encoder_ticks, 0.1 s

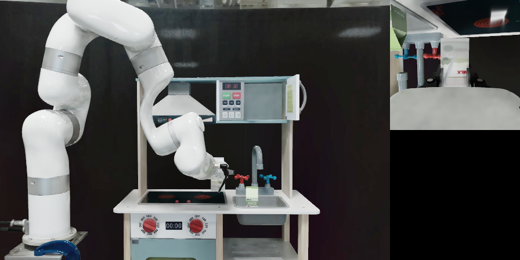R joints -5 14 10 38 102 64 24, 426 236 87, 28 92 -29, -96 29 0, 31. Camera 385 -857 269, -3 100 -4, 100 3 -1
1990,2206,2158,2477,3209,2780,2321,31

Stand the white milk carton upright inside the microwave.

1984,2202,2152,2491,3173,2790,2347,27
